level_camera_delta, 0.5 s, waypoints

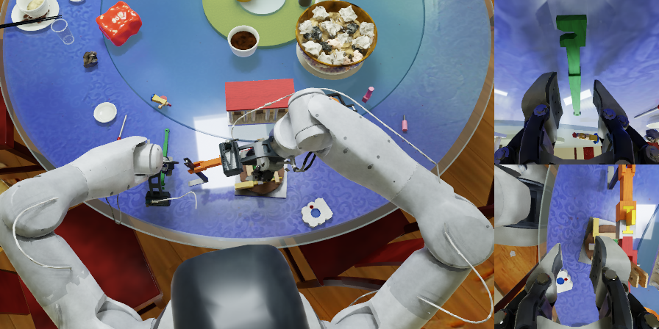R -3 859 312, -49 86 -10, -18 1 98, 31. L -271 1121 422, 0 97 26, -100 0 1, 34. Camera 1139, -1 93 36, 100 1 0

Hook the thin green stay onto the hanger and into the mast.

R500500500500500500501 L501506502500501500466
